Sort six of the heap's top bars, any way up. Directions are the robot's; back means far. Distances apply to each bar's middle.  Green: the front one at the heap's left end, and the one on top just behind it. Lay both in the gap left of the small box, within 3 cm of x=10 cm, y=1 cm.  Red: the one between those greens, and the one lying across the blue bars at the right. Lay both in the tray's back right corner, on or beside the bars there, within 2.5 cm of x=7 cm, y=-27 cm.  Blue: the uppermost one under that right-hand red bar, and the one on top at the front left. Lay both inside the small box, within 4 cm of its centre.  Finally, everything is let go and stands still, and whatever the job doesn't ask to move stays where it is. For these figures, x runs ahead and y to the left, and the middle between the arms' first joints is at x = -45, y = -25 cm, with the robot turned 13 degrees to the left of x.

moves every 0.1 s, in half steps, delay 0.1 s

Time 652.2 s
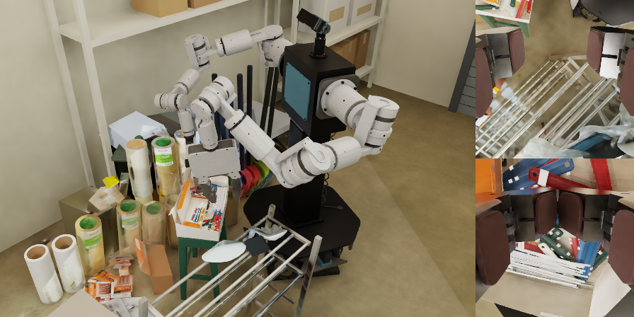C534 R456823653514598490492512599015e456702745 L487755560512595530599487504071e539695515

hold
hold
hold
hold
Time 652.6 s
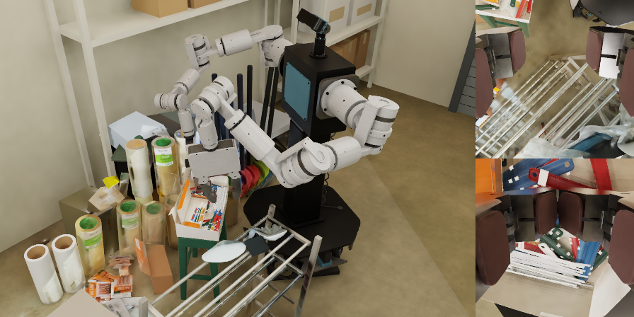C534 R456823653514598490492512599015e456702745 L487755560512595530599487504070e539695515

hold
hold
hold
hold
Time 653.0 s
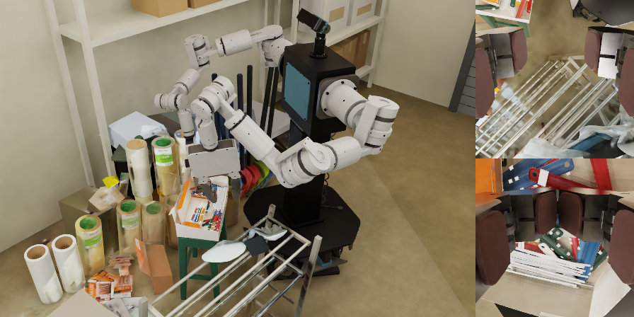C534 R456823653514598490492512599015e456702745 L487755560512595530599487504070e539695515

hold
hold
hold
hold
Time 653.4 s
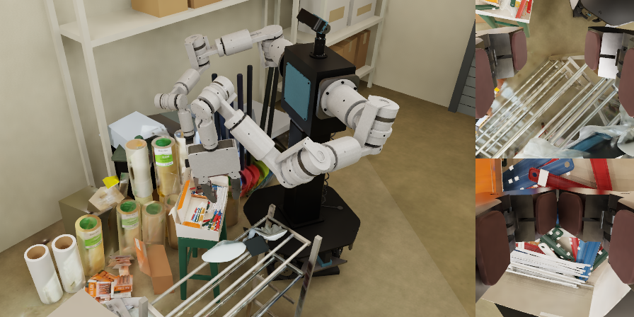C534 R456823653514598490492512599015e456702745 L487755560512595530599487504071e539695515

hold
hold
hold
hold
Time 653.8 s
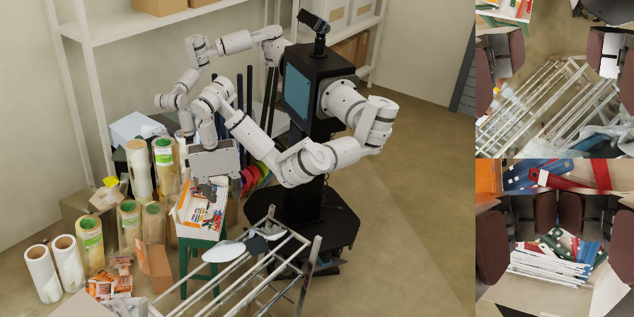C534 R456823653514598490492512599015e456702745 L487755560512595530599487504073e539695515

hold
hold
hold
hold
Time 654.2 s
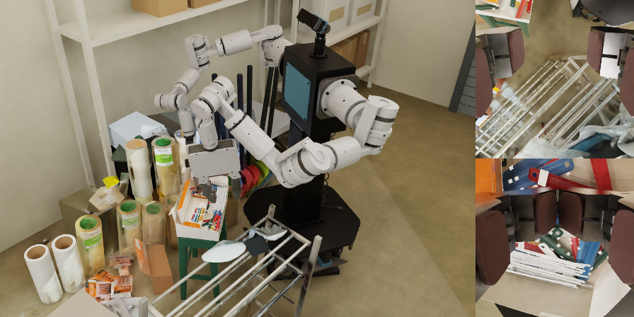C534 R456823653514598490492512599015e456702745 L487755560512595530599487504073e539695515

hold
hold
hold
hold
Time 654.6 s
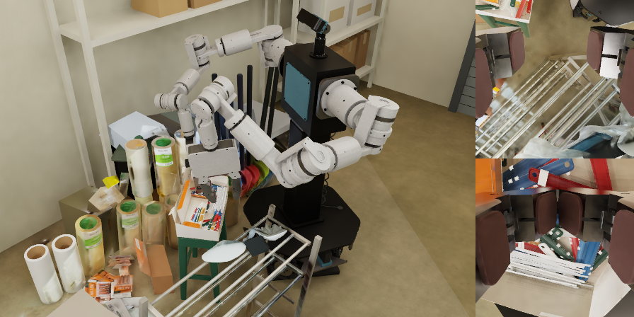C534 R456823653514598490492512599015e456702745 L487755560512595530599487504071e539695515

hold
hold
hold
hold
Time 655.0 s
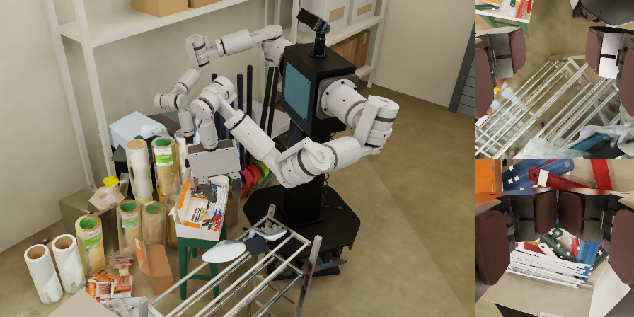C534 R456823653514598490492512599015e456702745 L487755560512595530599487504069e539695515

hold
hold
R500502500
R500504500
